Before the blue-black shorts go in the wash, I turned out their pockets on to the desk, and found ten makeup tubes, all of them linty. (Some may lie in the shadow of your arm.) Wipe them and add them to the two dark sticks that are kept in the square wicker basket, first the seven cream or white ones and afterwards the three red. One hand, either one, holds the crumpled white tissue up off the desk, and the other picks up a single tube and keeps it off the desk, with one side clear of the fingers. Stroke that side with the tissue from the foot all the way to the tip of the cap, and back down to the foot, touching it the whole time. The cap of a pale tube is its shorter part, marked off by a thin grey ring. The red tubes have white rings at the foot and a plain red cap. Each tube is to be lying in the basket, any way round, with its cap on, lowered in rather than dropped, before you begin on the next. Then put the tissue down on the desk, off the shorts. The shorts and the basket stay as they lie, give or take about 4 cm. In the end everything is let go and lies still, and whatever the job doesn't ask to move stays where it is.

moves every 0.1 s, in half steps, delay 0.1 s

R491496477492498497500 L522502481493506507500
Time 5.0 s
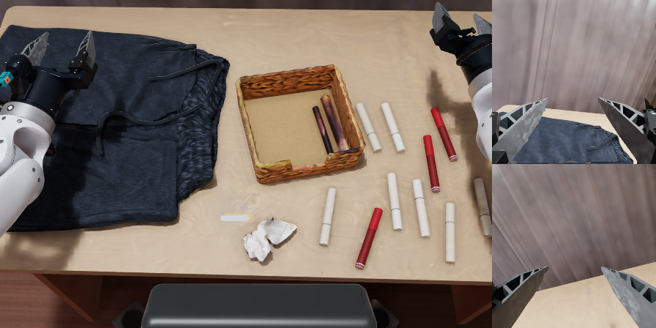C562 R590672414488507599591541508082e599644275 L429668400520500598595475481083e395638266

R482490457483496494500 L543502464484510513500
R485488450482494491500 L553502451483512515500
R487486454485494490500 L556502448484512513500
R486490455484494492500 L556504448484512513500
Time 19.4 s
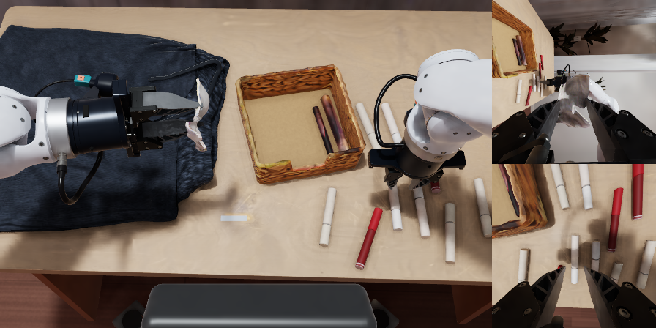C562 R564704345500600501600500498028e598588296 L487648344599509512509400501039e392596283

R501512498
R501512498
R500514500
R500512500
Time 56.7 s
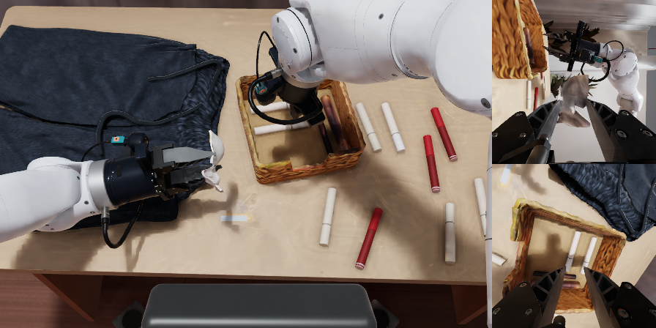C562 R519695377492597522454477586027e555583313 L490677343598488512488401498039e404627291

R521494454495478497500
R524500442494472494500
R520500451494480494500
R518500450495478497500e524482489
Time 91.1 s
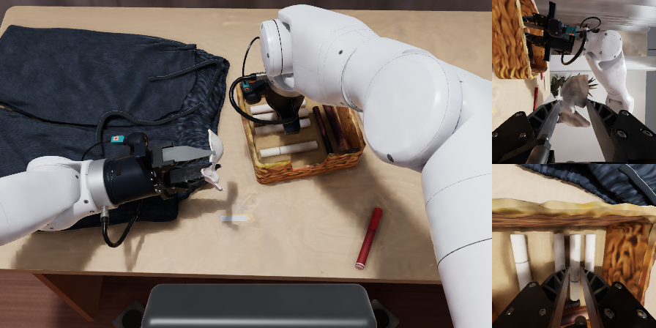C562 R516713387496598520484479596014e545608315 L490677344598487512487401499038e403629289

R496498502
hold
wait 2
R499498502500498500514
R499498502500498500508
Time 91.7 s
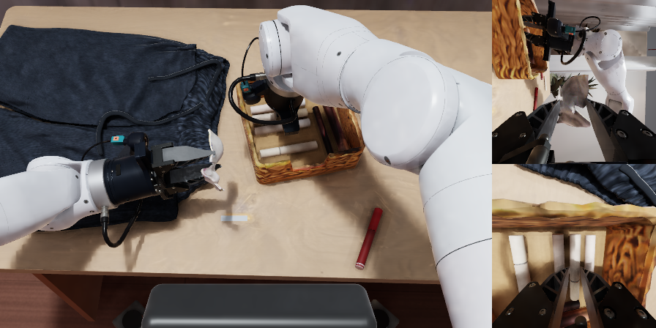C562 R516714387496598520483479596015e545609315 L490677344598487512487401499039e403629289

hold
hold
hold
hold
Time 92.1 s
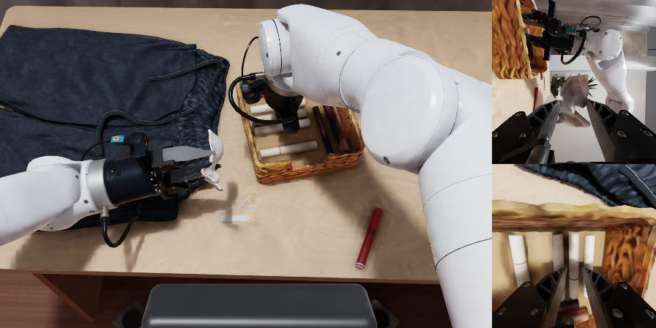C562 R516713388496598520483479596022e545608315 L490677344598487512487401499039e403629289

hold
R502474494
R503448488
R514414485501490498506
R523398479499480497506
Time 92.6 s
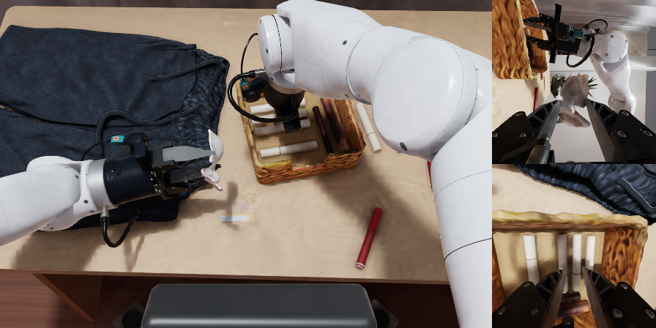C562 R516709386496598520482480596022e547603316 L490677344598487512487401499039e403629289

R541420477499478497500
R558452473499478497500
R565470466497478498500
R541480481498488499500
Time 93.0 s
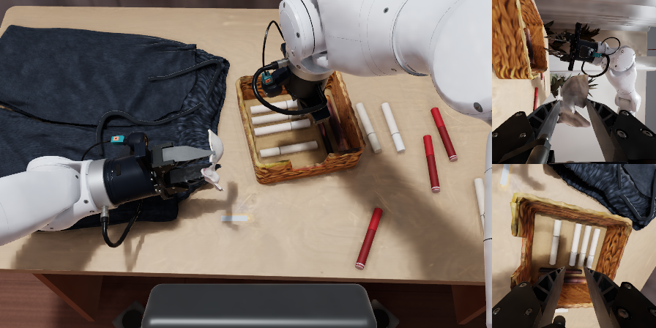C562 R522695380495598518466482592027e555586314 L490677344598487512487401499039e403629289

R541490484500490500500
R554498473498482499500
R571498468498480496500
R545498482498488499500
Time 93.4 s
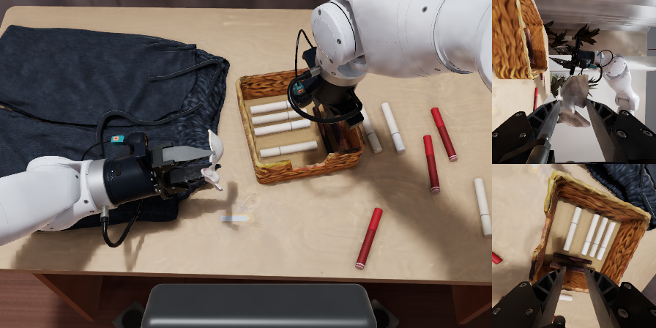C562 R534693374495599515452484586027e563580311 L490677344598487512487401499039e403629289

R544498481498488499500e539492487
R555500474498482499500e546488485
R564500468497482501500
R542498480498488499500
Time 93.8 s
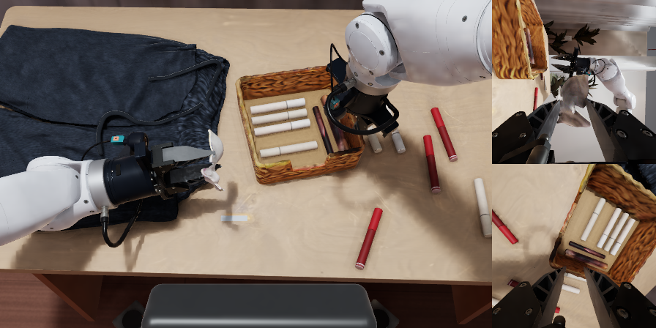C562 R545694369494599513441486579027e570577308 L490677344598487512487401499039e403629289

R542498480498488499500
R554500473498480499500
R570502467498480499500
R542500480498490499500
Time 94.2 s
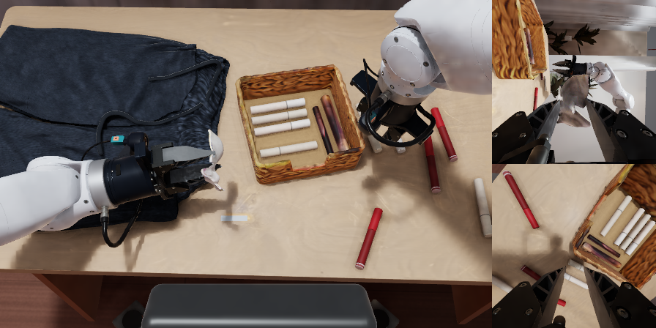C562 R554694365494599511432488572027e575575306 L490677344598487512487401499039e403629289

R542500480498490499500
R552500472498480499500
R567502467498480499500
R539500480498490499500
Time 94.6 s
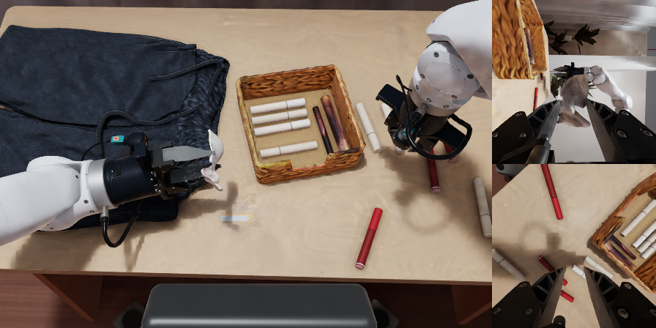C562 R566694359495599509422490561027e581573302 L490677344598487512487401499039e403629289

R540500479498490499500
R552500472498480499500e537498476
R567502467498480499500e545500472
R539500480499490502500
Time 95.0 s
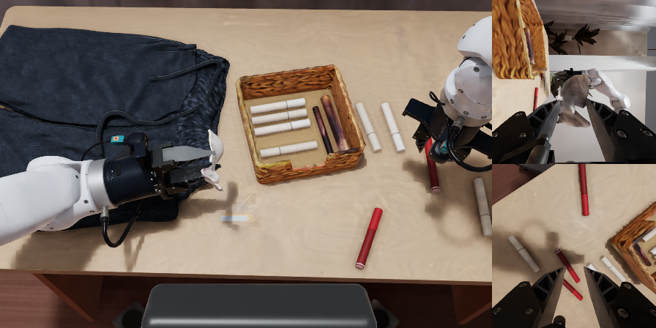C562 R575695354496600507415493552027e585572299 L490677344598487512487401499038e403629289

R540500479498490499500
R551502473498480499500
R560504467498480499500
R559510469497476498500
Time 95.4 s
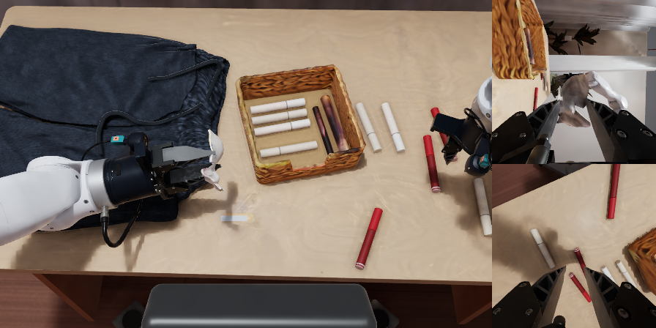C562 R585695349496600505409494541027e591572295 L490677344598487512487401499038e403629289

R552514472497474498500
R535510482498484499500
R527514484498484499500
R525518488497478498500
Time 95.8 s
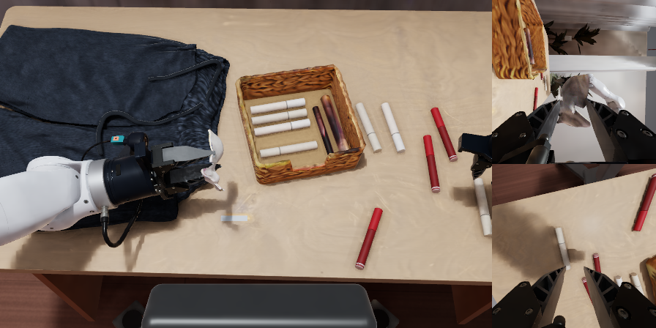C562 R596697344498600503403497525027e595573292 L490677344598487512487401499038e403629289

R521520485496480499500
R514520490498484499500e511518498
R510518492498486499500
R505516496497488501500
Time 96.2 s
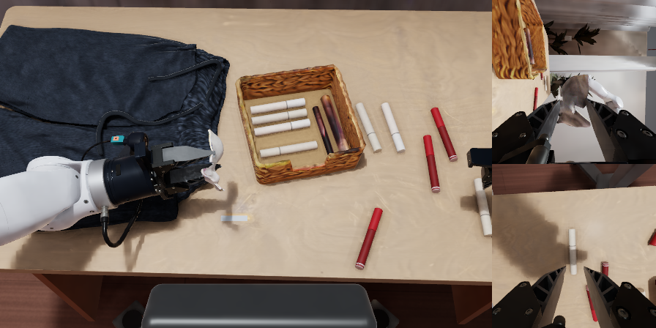C562 R600700342500600501400500509027e597576292 L490677344598487512487401499038e403629289

R505514496498490499500
R502514497
R498514499
R497516501
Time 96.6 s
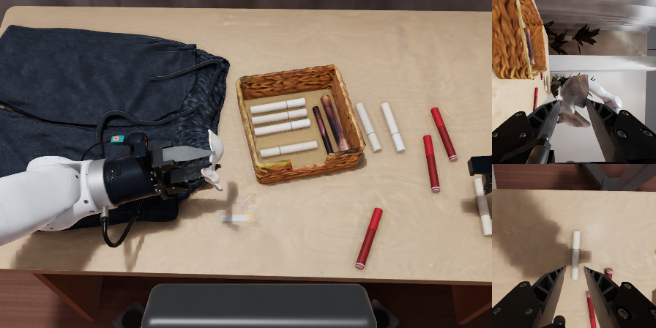C562 R602704341501600500400501502027e598578293 L490677344598487512487401499038e403629289

R499510502
R497504501
hold
hold
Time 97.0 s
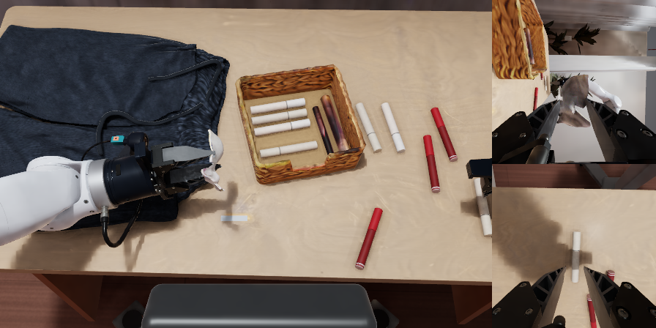C562 R602705341501600500400501502027e597580294 L490677344598487512487401499038e403629289

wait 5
R499526497502502501500
R499550494502504501500
R501552491497506501500
R502544494497506501500
R503524499500502500473
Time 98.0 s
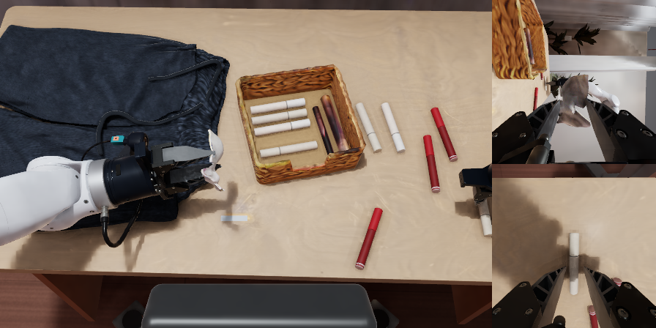C562 R601712341500600500400500504027e597584296 L490677344598487512487401499038e403629289

R502508497498500499473
R502500501500500500487
R502500501500500500487
R502500501500500500487
R500470500499506504490
R497440501498510511490
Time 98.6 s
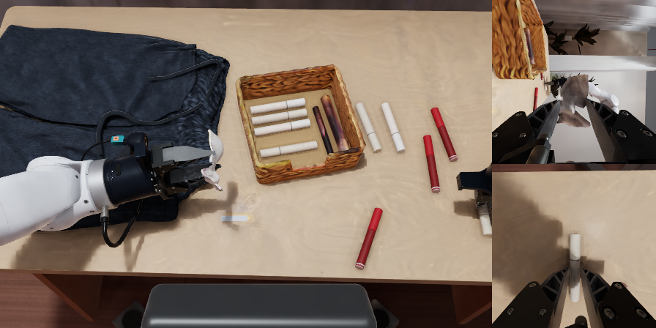C562 R601715341499600500400499505014e597587297 L490677344598487512487401499038e403629289

R498450506502508508490
R483456508501510510490
R462448499496516517490
R461442505498516518490
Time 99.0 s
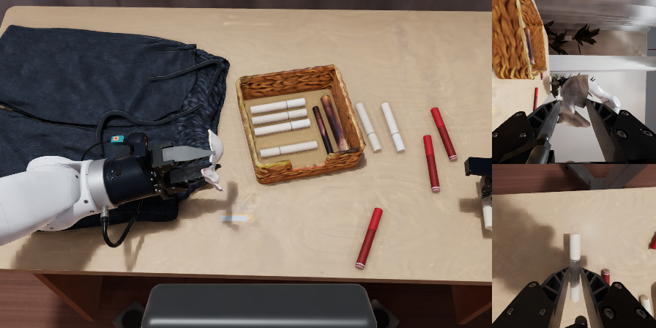C562 R598705340491600498401491514014e599581292 L490677344598487512487401499038e403629289

R453450505498516518490
R443456506495516518490
R440460504494514517490
R438464507495514516490
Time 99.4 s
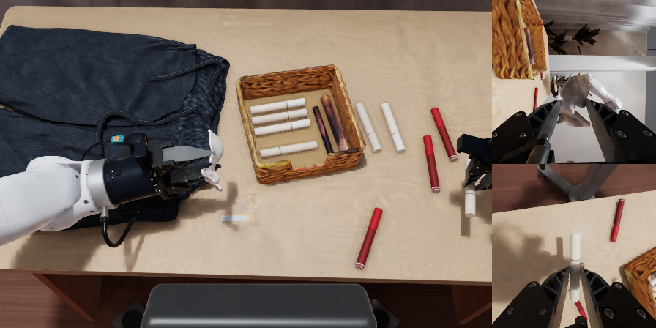C562 R587695341477597497406479527014e599576290 L490677344598487512487401499038e403629289

R435468505494514517490
R436470503494514517490
R436472503494514517490
R431472503492512516490
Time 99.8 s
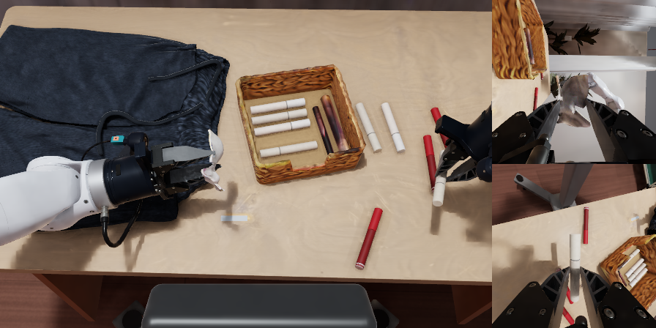C562 R574689342464593496413468539014e597573291 L490677344598487512487401499038e403629289

R434474502492512516490
R434476502492512516490
R432476501489512517490
R432476501489512517490
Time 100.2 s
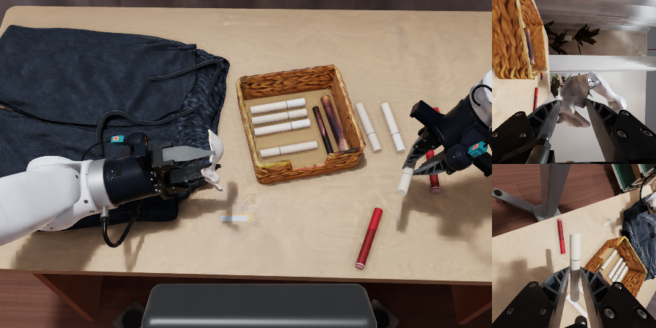C562 R561684342453588495422461549014e594571292 L490677344598487512487401499038e403629289

R434478502489512517490
R433478500487510516490
R436480499487510516490e501508506
R433478500486512517490e511516502
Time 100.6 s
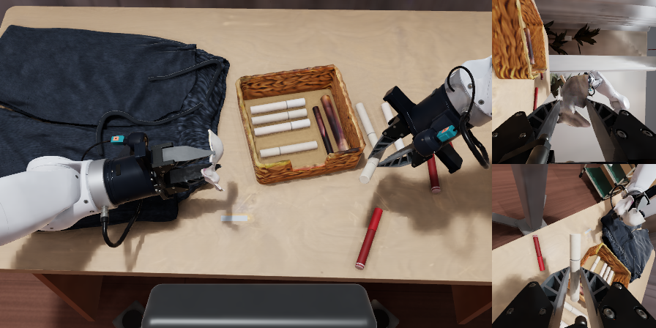C562 R545678343440580493434456560014e589570296 L490677344598487512487401499038e403629289

R431476503486516522490
R450484500489510517490
R451486499485508516490
R440480501480514523490e513532506
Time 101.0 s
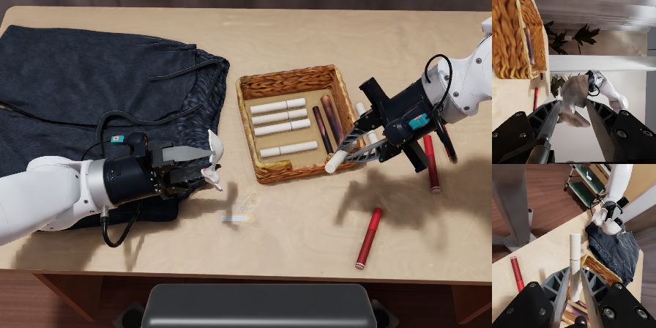C562 R533674344429570492446454571014e590573297 L490677344598487512487401499038e403629289

R440482501480514523490e524542504
R446480503478516526490 Le497508493
R453484503476514525490 L512500500e501510496
R458488501476512525490e517552506 L522498503
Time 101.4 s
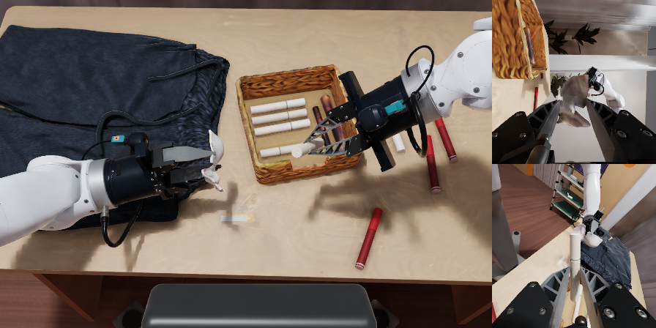C562 R520669344417555490463458583014e591580299 L490677344598488512488401499038e403630288

R462490499475510524490e525562502 L531498501
R467488503474512526490 L531496501
R472492503475510524490 L528498501
R473494501475508524490 L526498500
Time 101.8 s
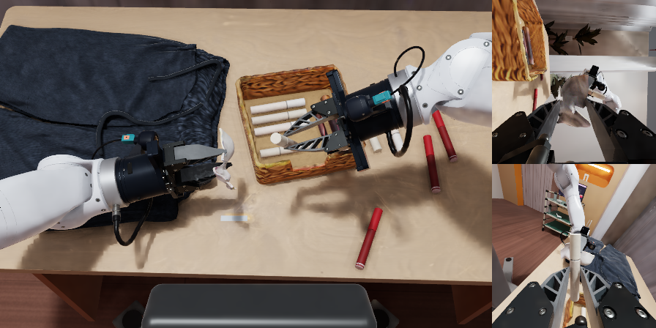C562 R512666344408537488476469592014e593589300 L495677345598488513488401499038e404631289

R484500499484504513490e515548495 L517498499
R487502498484504513490e517552492 L514496500
R487490506480508520490 L514498500
R490500501484504513490 L513496499
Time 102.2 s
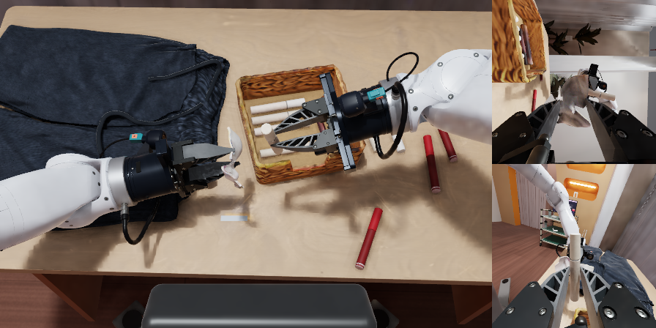C562 R508664345403522487483480597014e595599300 L497677345598488513488401499038e405632290

R490500501485502512490 L513498499
R487496501482502517490e501548498 L514498500
R488500500483502515490e502548494 L514498500
R492500502482504517490 L513498499
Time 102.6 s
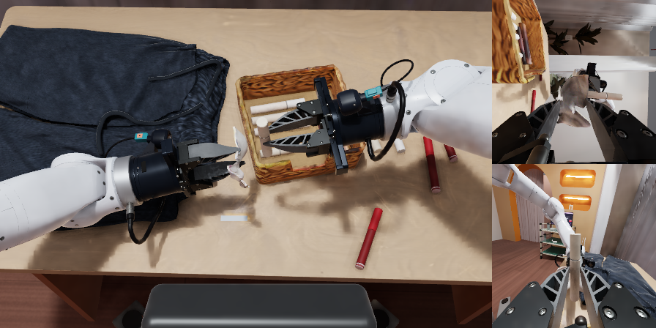C562 R505663345401510487486490598014e594606301 L499677345598488513488401499038e406632290

R489498502479502517490 L514498500
R491502499486500510490 L513498499
R496504499 L508496498
L504496498
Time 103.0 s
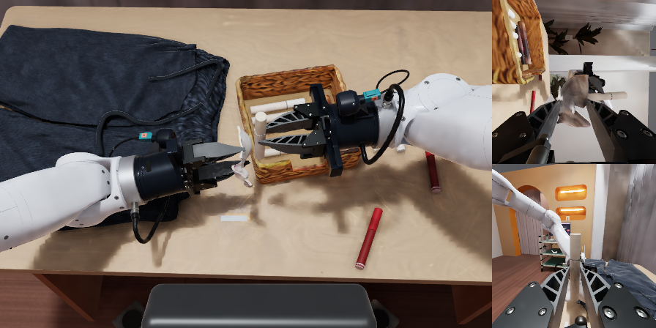C562 R504663345401500487487500599014e593612301 L501678345598488513488401499038e407632291

L504496498
L504496498
L504496498
L503498499
hold
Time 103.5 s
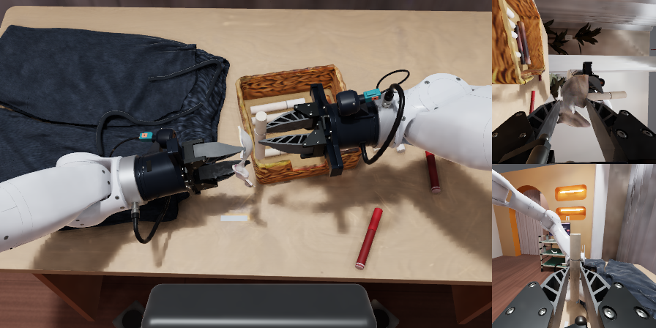C562 R504663345401500487487500599014e593612301 L501677345598488513488401499038e407632291

L503490499
L501482498
L498462499
L496444502
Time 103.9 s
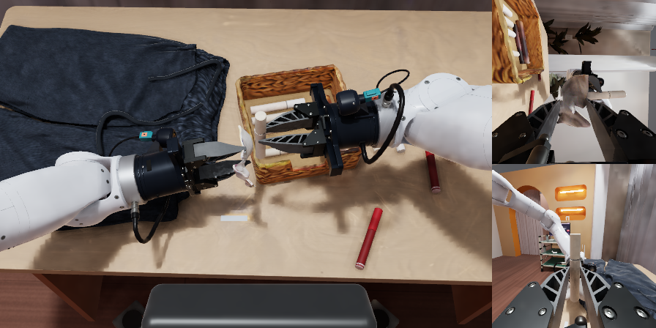C562 R504663345401500488488500599014e593612301 L501675345599488513488401499038e405631290

L498428503
L499420502
L499418502
L499422502
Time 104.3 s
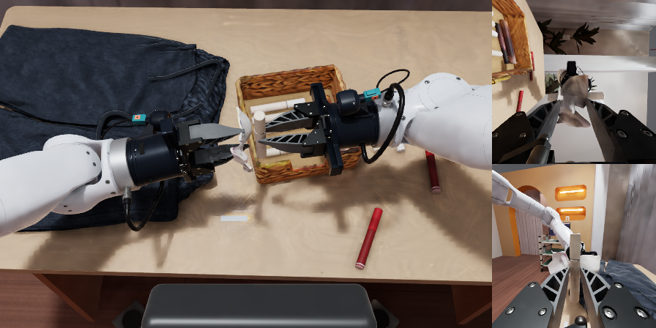C562 R504662345401500488488500599014e593612301 L501663345599489513489401500038e400624287

L500432500502500501490
L500438500502500508490
R498502496 L503450499500502514490
R499504494 L504458501500502519490
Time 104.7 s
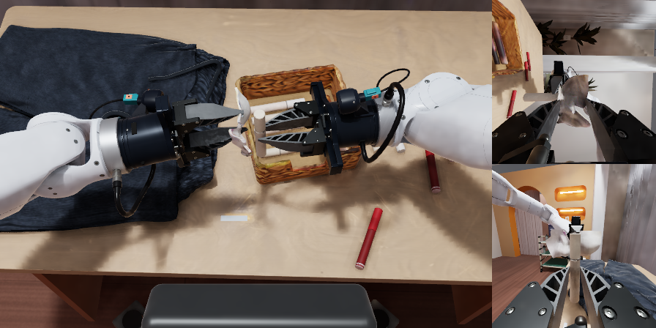C562 R504662346401499488488500599014e593612301 L500652345599495513495400500038e395618284

R499504494 L502482501499500521490
R501504496 L499500502500500519490
R501504496 L497528501501500510490
L494550501
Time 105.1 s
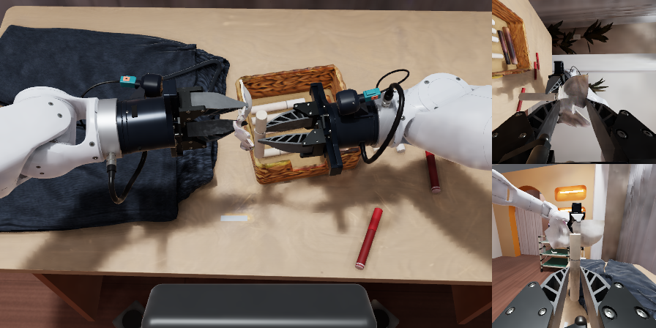C562 R504663345401500488488500599014e593612301 L501650345599508512508400501038e393613283

L494574501
R499496502 L496586499
R499496502 L499562497e511530505
R499496502 L498558496e511530502
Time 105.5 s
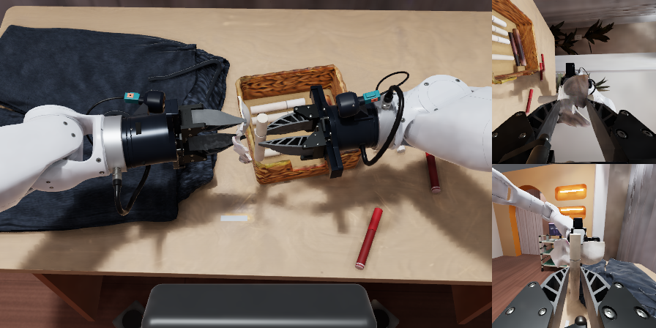C562 R504663345401500487487500599014e593613301 L500661346599508513508400500038e395617285

R499496502 L499554497
R499496502 L498556496
R499496502 L501542498498500496490
R499496502 L500538500499500494490
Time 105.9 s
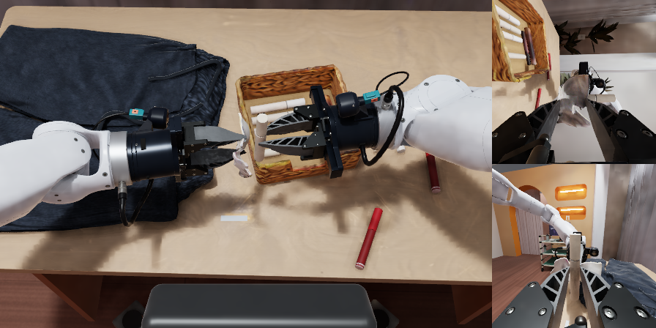C562 R504663345401500487487500599014e593613301 L500670345599508513508400500038e398622286

L501534498499500494490
L501528498
L501524498499500497490
L501516498
